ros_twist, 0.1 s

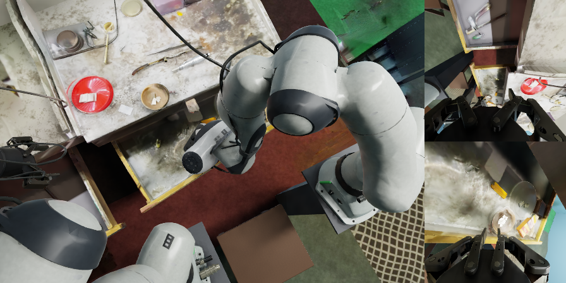R 310 -23 -133, 22 -43 -87, 40 -78 48, 31. L 419 491 168, 1 -41 -91, 100 3 0, 88. Camera 68 143 1021, 23 -11 -97, -44 -90 0

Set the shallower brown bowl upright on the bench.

right_twist: {linear: {x: -0.001, y: 0.004, z: -0.002}, angular: {x: 0.00, y: 0.00, z: 0.00}}
right_gripper: {position: 0.030}
left_twist: {linear: {x: 0.000, y: 0.000, z: 0.000}, angular: {x: 0.00, y: 0.00, z: 0.00}}
left_gripper: {position: 0.087}
